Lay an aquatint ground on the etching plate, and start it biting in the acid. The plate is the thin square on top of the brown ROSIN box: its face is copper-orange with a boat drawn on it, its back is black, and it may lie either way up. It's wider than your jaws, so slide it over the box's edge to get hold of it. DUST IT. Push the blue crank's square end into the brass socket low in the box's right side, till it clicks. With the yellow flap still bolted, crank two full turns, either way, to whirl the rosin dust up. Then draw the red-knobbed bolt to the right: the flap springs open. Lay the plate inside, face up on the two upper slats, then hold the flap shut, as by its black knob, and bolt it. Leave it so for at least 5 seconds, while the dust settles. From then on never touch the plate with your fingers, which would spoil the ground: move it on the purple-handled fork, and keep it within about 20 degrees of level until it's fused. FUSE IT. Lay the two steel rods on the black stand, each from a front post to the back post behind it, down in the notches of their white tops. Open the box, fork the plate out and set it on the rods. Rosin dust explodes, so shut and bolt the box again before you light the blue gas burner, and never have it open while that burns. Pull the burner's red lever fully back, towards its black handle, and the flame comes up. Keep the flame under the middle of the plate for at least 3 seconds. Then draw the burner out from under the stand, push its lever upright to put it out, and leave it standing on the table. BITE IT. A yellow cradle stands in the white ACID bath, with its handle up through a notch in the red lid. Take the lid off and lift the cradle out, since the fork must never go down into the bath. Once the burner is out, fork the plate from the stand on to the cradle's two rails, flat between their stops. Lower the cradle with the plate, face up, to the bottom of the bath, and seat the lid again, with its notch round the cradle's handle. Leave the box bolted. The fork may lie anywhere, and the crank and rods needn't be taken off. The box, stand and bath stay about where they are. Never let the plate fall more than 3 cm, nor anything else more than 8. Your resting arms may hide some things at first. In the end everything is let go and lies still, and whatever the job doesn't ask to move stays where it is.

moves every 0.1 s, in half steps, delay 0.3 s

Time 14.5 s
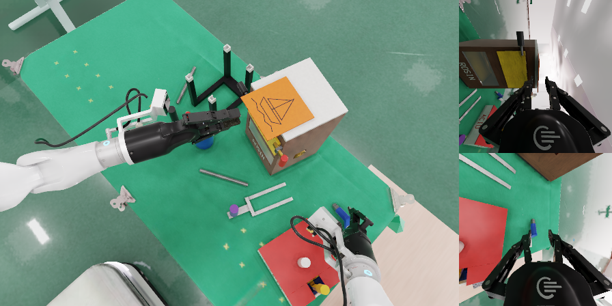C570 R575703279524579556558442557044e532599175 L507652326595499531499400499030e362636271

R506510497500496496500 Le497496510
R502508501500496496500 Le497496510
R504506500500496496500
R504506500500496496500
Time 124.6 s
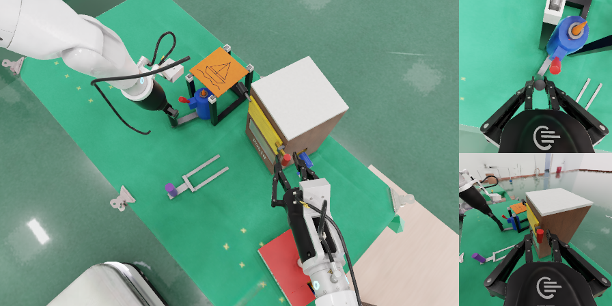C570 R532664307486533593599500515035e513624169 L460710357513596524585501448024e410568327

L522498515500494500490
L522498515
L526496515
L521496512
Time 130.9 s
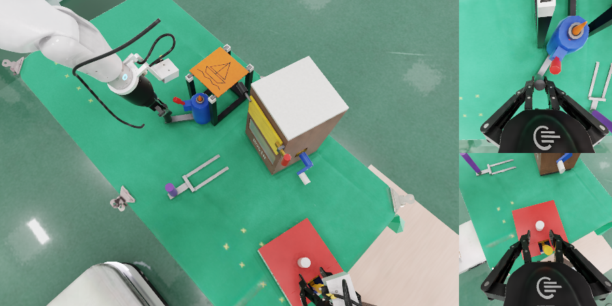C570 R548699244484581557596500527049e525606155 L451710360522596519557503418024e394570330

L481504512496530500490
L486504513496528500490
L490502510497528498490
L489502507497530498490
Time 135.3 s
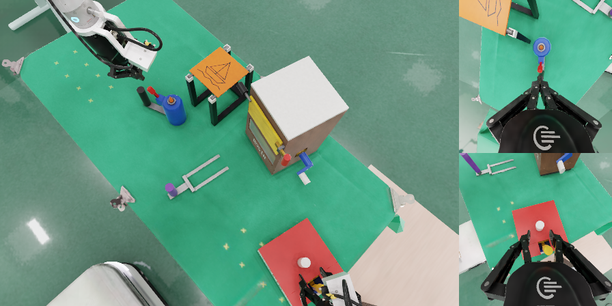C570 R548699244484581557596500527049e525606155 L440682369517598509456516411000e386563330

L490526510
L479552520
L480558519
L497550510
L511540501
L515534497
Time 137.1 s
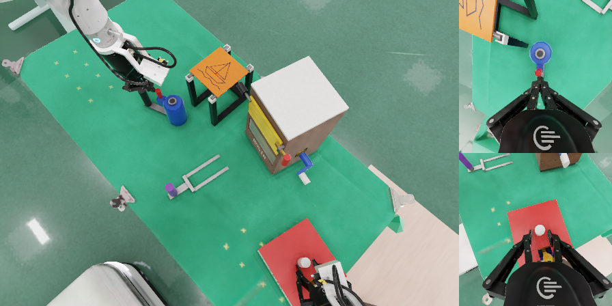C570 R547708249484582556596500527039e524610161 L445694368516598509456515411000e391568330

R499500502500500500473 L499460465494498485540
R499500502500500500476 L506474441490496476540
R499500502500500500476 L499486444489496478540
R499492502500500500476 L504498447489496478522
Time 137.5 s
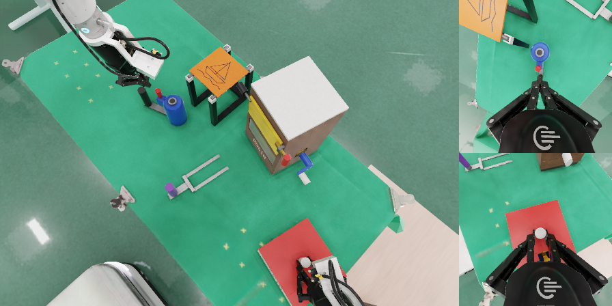C570 R547709251484581556596500527024e524611163 L445685365521597507458516411008e384565329

R499482502 L508510438489494475509
R502480501 L503514442489494478500
R503466499 L501518445489496478500
R501452498 L507520442486496476500
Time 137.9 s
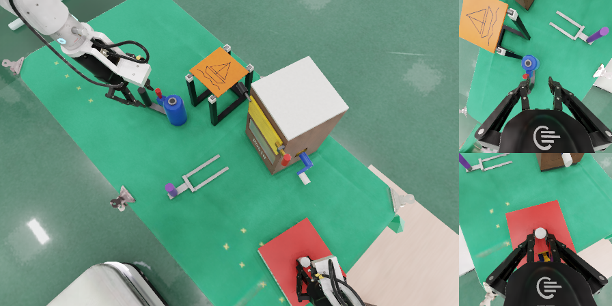C570 R547708251484581556596501527024e524610162 L445685351537593500463515408049e368566327

R504452500 L501522445486494480500
R504452500 L504520447487492479500
R500448500 L506522441489494475500
R502450501 L499524444488492480500
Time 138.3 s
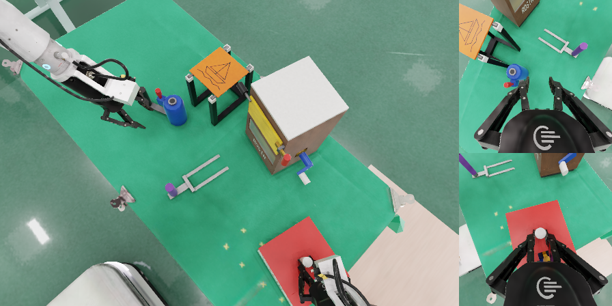C570 R547700251484582556596501526024e526607160 L445690339550586493466512407049e356571322

R503472499 L503524446488490480500
R503490499 L507524442488490477500
L499528440484488479500
L499528444484488479500
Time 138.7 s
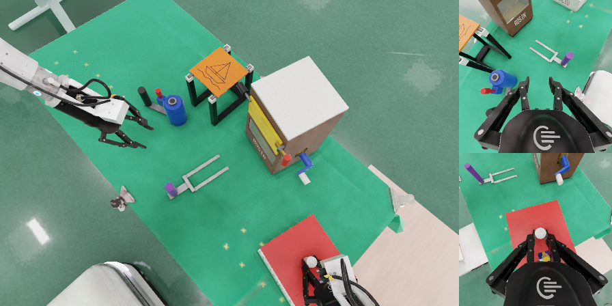C570 R547692251484582556596500527024e527604158 L447694327564576488469512406049e349576318

L506526441485490478500
L505524443486492480500
L505512466491494488500
L506508473493496489500
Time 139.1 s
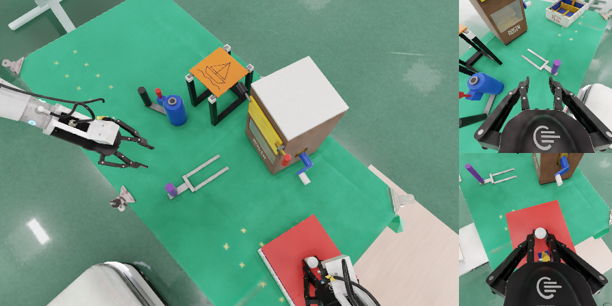C570 R547692251484582556596500527024e527604158 L447700314576564486475508403049e346584314

L507508476495498488500
L503512470494498490500
L506508478494498490500
L504506484495498493500
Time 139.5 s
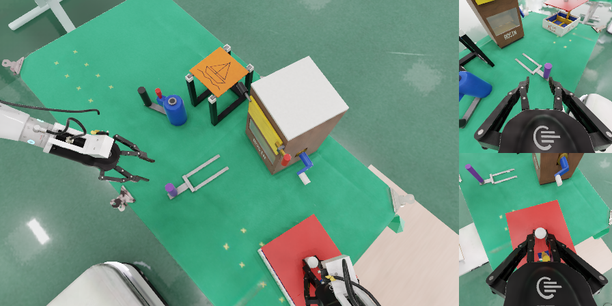C570 R547692251484581556596500527024e527604158 L447703307581556484478504402049e345593310

L503504486497498494500
L504502489e495522484
L502506488498498496500
L502506488498500495500
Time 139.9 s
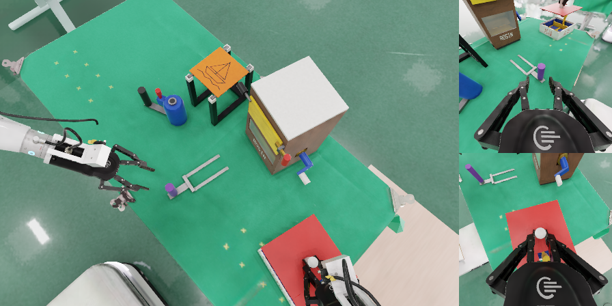C570 R547692251484581556596500527024e527604158 L448704303584551483479502402049e346599307

L501506487
L503500495
hold
L502498504
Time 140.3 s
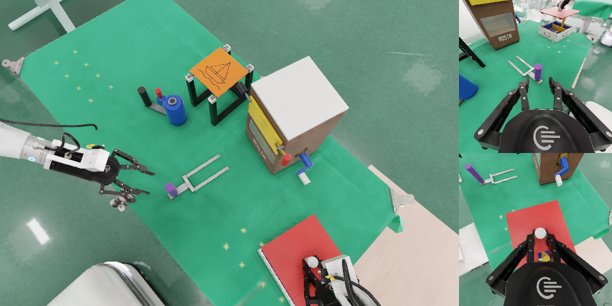C570 R547692251484581556596500527024e527604158 L448705300586549483480501402049e345602305

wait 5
R523494520501514498490 L524512498
R547488538501530498490 L546524496
R540492532501522498490 L536520493
R537494532501522498490 L532522493500498500489
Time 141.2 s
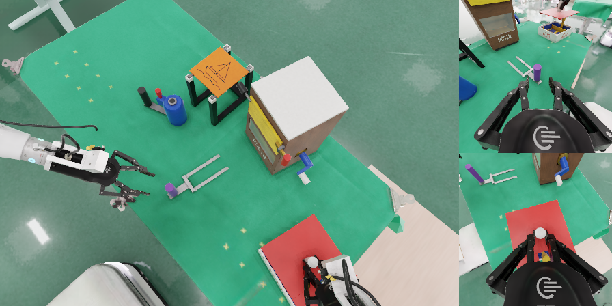C570 R548692252486582556597501522024e527604158 L450706300586549484480502402049e346604304

R546490540500530500490 L538528494500498500489
R536490534501520498490 L533518494498500499492
R536492534501520498490 L521512496
R548492541500530500490 L516514493
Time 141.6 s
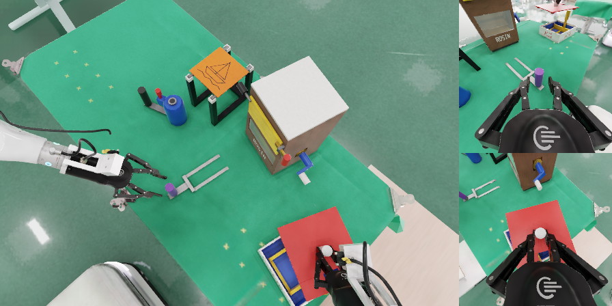C570 R558689259499581558600501501024e527604160 L458710299586548484481501402040e350608304

R537490537501520498490 L513510493
R537494537499522497490 L504506498502500501461
R548500541498534499490 L498506499501500503461
R532496537502518497490 L499502497499500502474
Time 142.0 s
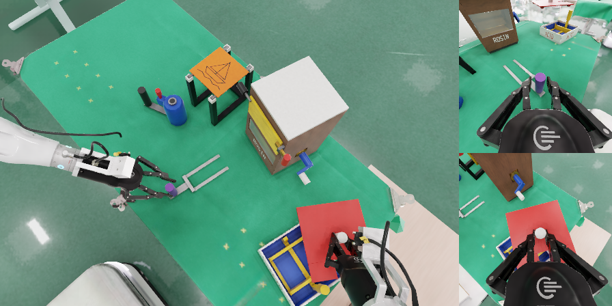C570 R566687266508581558599500485024e528605165 L462712298587547484481501402039e353611303

R530506536502518497490 L497502501500500500477
R547520535500534500490 L496502500500500500477
R546532544498534499490 L499492497500500500477
R543538545499532497490 L499482497
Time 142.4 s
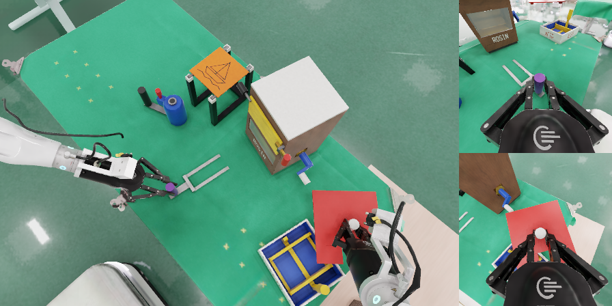C570 R574688271520581555594501465024e528607172 L462712299586548484481501402024e353611303

R523528529501520498490 L499484502
R517536528500518500490 L497468514
R528554523500528500490 L493450521500498500490
R518546524498522499490 L494452522
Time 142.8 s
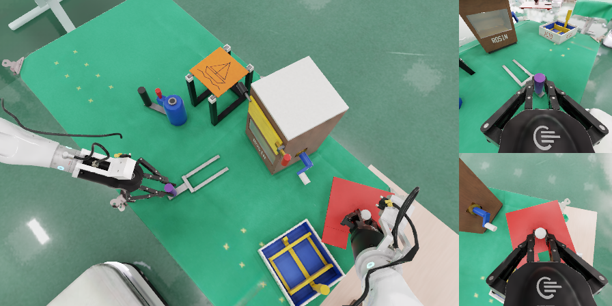C570 R582694279532581549584500445024e525610183 L462711298586548484481501402024e351609304

R508538523498518499490 L488458534500494500490
R512538519500524500490 L482454545500492500490
R512538520501522498490 L478450554501492498490
R502532513501522498490 L479450553501494498490
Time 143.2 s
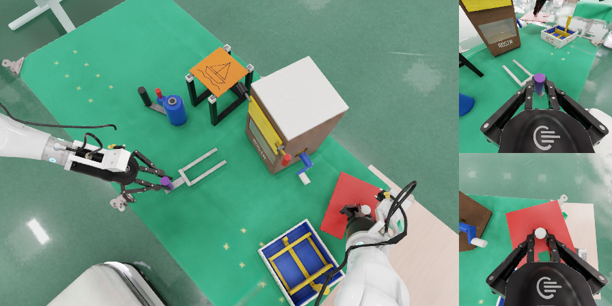C570 R588703282540581542572500431024e521614193 L460702302586549485482501402024e347601307

R495526504498524499490 L479448550500494500490
R491526500498522499490 L480448551501492498490
R490528501498516499490e489496528 L482446552501492498490
R490536497498512499490e494494522 L479448550499494497490
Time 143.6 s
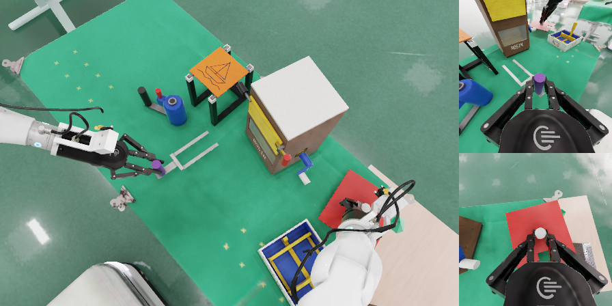C570 R589709283547581534558501418024e517616202 L455693312586549490488501401024e344593308

R496534495498510499490 L480448551501494498490
R497522501 L481448554501494498490
R496512507 L481444554501494498490
R498510503 L481446554503494499490
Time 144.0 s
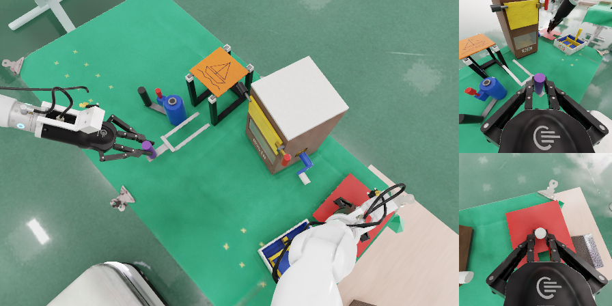C570 R588716282551581528548500412024e514616207 L450684322587549494493501400024e341584310

R499512502e508488502 L490468534
R499514502e510486503 L500484512
R503506499498498499526 L504494500
R504500498500500500526 L504494500
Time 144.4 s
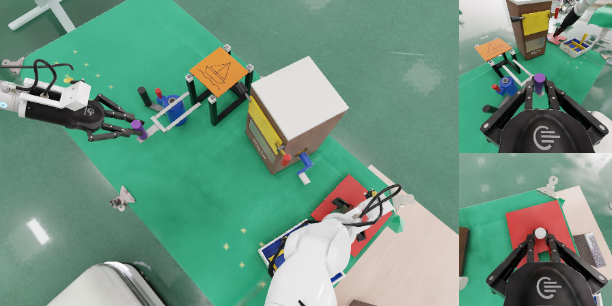C570 R587718283551581528547501412024e513616209 L446676331587549498497502400024e340578310

R501500498500500500522 L504494500
R501500498500500500507 L504494500
R486478492 L503494499
R473456483 L502496501
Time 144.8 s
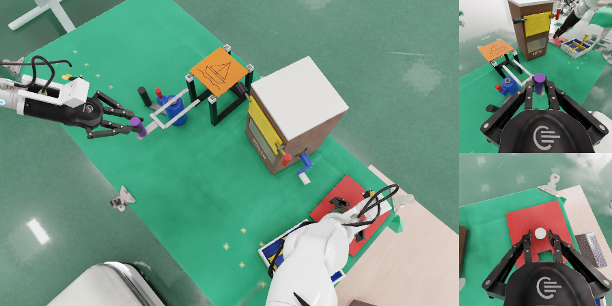C570 R588719283551581528548501412048e514614208 L446676331587549498497501400024e340577310

R470452464495494502500e542482441
R469458446490488506500e549470438
R488474461494492503500
R490482457492486507500
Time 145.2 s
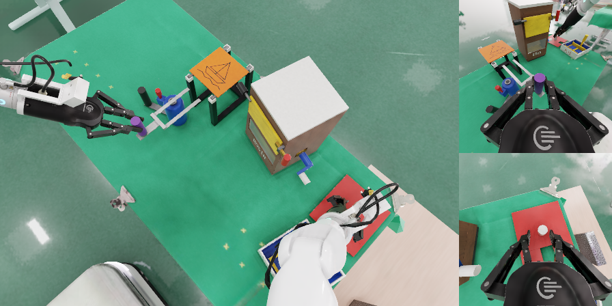C570 R582712281549582529550501413049e518614203 L447675331587549498496501400024e340577310

R472484448486474513500
R477476434484474516500
R477476434484476516500
R473474439487474515500
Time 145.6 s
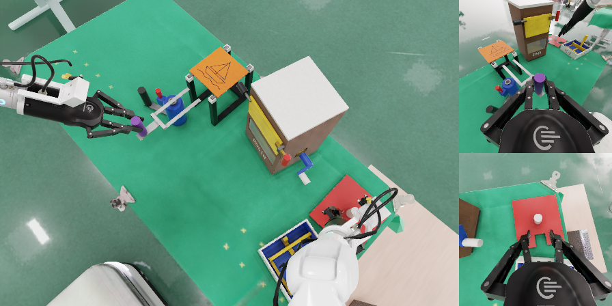C570 R576707272540587529562498421049e525608194 L447675331587549498496501400024e340577310

R470474439487474515500
R474476437486474517500
R474474440486474517500
R473474439486476517500
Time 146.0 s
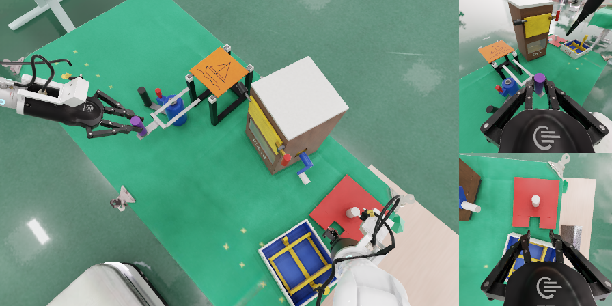C570 R570702259524594525577497437049e531599186 L447675331587549498497501400024e340577310

R469474441484474516500
R473476446485478514500
R476480457489482512500
R480486466491484511500
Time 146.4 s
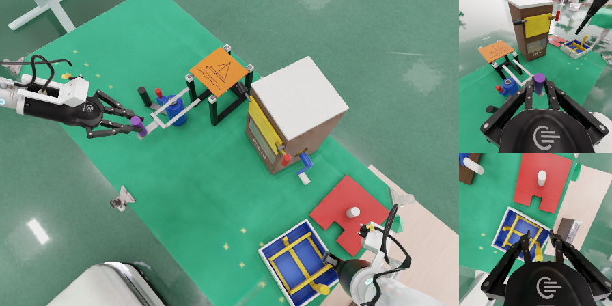C570 R564697247508598518589501455049e534592185 L447675331587549498497501400024e340577310

R488492481494490506500
R490494485495494504500e506476506
R487494483495490504500e506474506
R494492483495492504500
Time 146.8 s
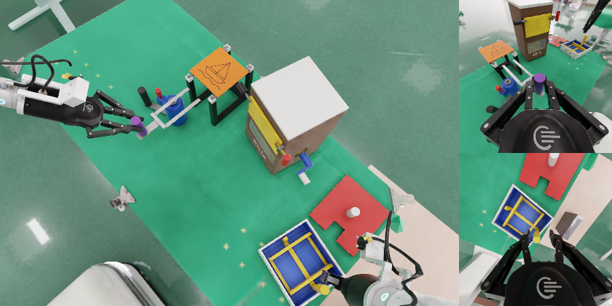C570 R561694239500599512594504465049e535587187 L447675331587549498497501400024e340577310

R495494484495494504500
R492494486495496504500
R491494488496494502500
R493496487496494502500
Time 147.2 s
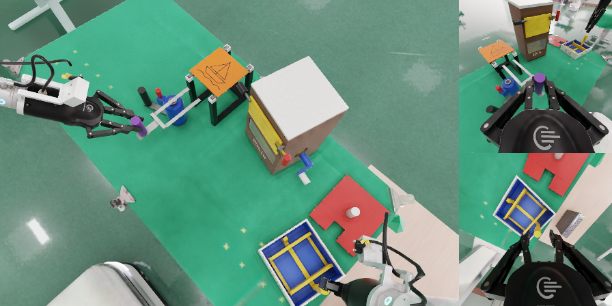C570 R559693236496600508595506471049e536584188 L447675331587549498496501400024e340577310

R493498487496494502500e502480508
R495498493e502480505
hold
hold
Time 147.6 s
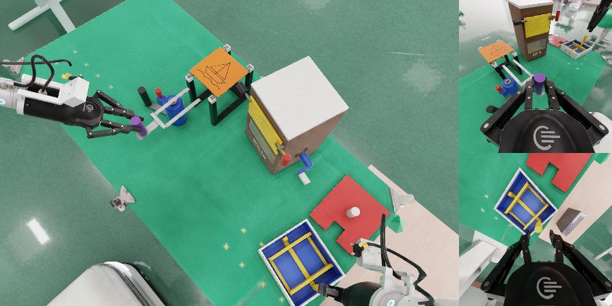C570 R557692233493600505596508475049e536582189 L447675331587549498496501400024e340577310

hold
hold
R500526500 L514500512
R497550501 L527500525
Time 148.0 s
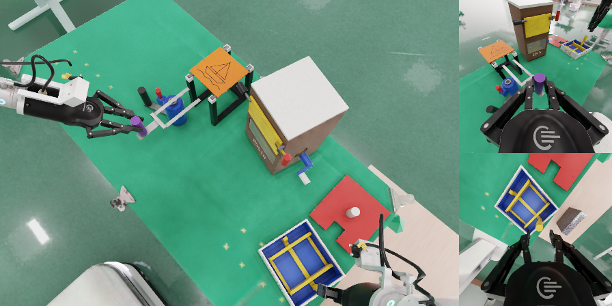C570 R557692234493600505597508475049e536581189 L447675331587549498496501400024e340578311

R492560498499500502488 L539498536
R492554498499500502488 L545500539
R494542499499500502492 L549502544
R495532502 L552504546
R496516502 L534502526
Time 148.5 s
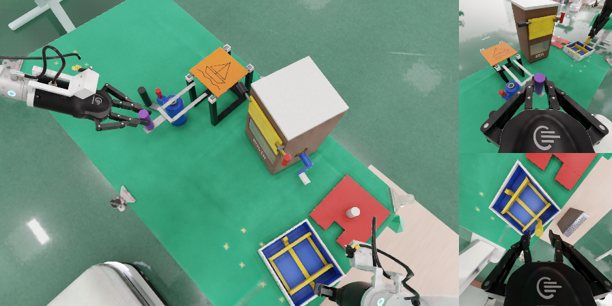C570 R556701234493600506596508475040e535585190 L453674338587548498497501400024e343581312

R497506501500500500461 L535500524
R500502500500500500461 L542506535
R500502500500500500474 L537498528
R497502501500500500478e503490499 L534500521
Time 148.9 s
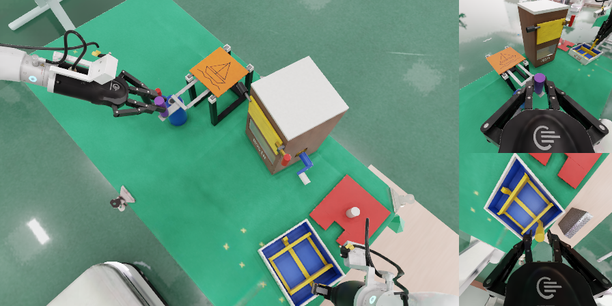C570 R556705234492600505596509475026e534588191 L461675345587549498497501400024e349586315

R496502502500498500478e503490499 L536506530
R496490502500498500478 L540500532
R496480502 L531500518
R498462503 L523502513
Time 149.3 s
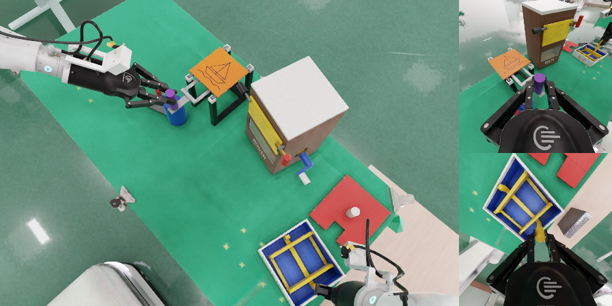C570 R556705234493600505596508475022e535586191 L468675353587549498497501400024e356590318

R499450502 L520496514
R501464503 L512496507
R502470501 L504494500
R498466499 L501494498
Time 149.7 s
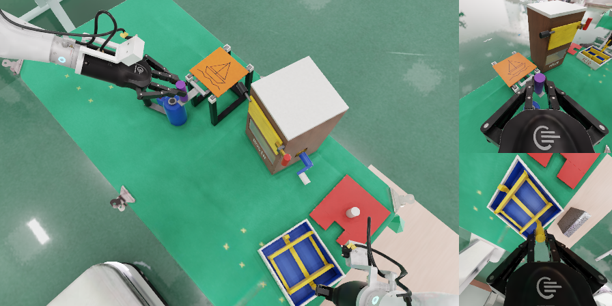C570 R556699234493600505597508476022e535583190 L474674357587548498497501400024e362592320

R501464503 L500490500
R501478503 L499494502
R499492502e503482499 L500490500
Re503484499 L502484501
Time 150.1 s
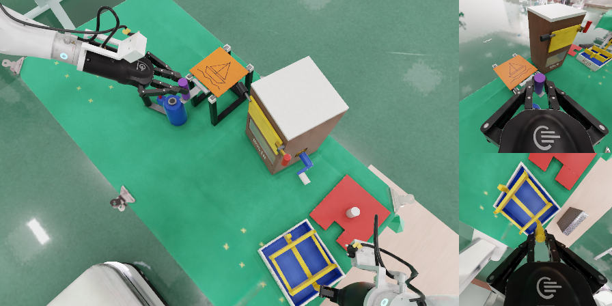C570 R556693234493600505597508476022e536580189 L474673357587549498496501400024e363591321

L502488501
L501490503
L500488500
L502484501
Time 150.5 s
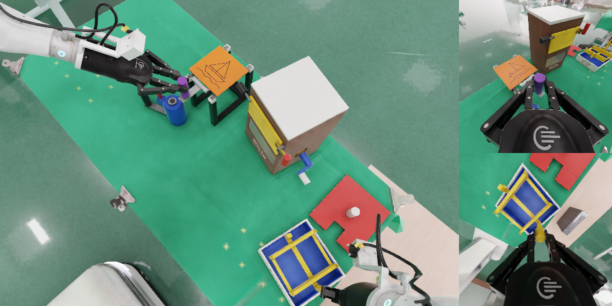C570 R556692234493600505597508476022e537577189 L474671357587549498496501400024e362590321

L502484501
L501486503
L501490503
Re502488501
